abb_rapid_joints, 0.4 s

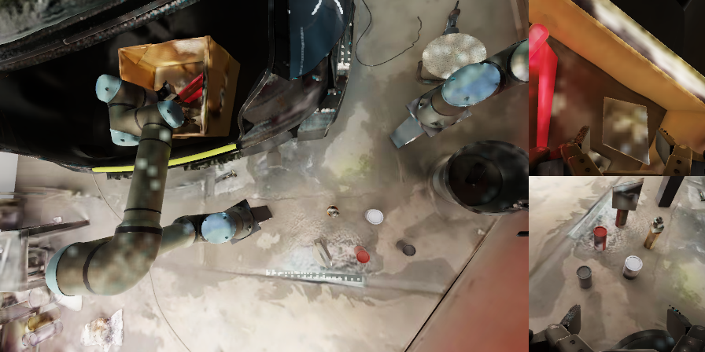R joints 266 -73 123 -135 -126 -90, -449 -419 499, 12 58 -81, 99 -7 10, 87. L joints 67 -94 109 -111 -104 -107, 460 359 685, -3 -25 -97, -99 10 0, 70. Camera -86 63 1444, 21 19 -96, -47 -84 -27
T_ROB_R: MoveAbsJ [265.8,-73.1,123.2,-135.4,-126.0,-89.6], vmax, fine, tool0;
T_ROB_R: g_MoveTo 86.9;
T_ROB_L: MoveAbsJ [67.4,-93.8,109.3,-110.5,-104.1,-106.6], vmax, fine, tool0;
T_ROB_L: g_MoveTo 70.4;

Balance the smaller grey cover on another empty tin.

T_ROB_R: g_MoveTo 87.6;
T_ROB_L: MoveAbsJ [67.0,-93.3,110.9,-112.6,-104.0,-107.0], vmax, fine, tool0;
T_ROB_L: g_MoveTo 70.6;
